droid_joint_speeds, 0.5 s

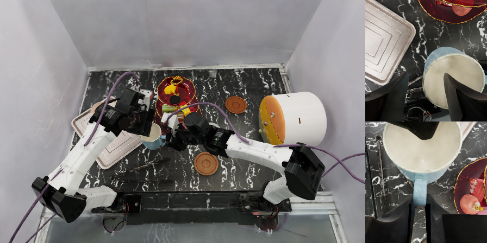R joints 58 85 59 -1 -17 -8, 203 87 182, 23 86 -45, 97 -26 -1, 13. L joints -29 72 78 -65 -6 -12, 240 179 225, 50 -15 -85, -27 -96 1, 50. Camera -161 9 965, 50 2 -86, -1 -100 -3

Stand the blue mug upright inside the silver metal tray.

[0.01, 0.00, 0.00, 0.00, 0.01, 0.00, 1.00, -0.02, -0.01, -0.04, 0.01, -0.04, -0.01, 1.00]
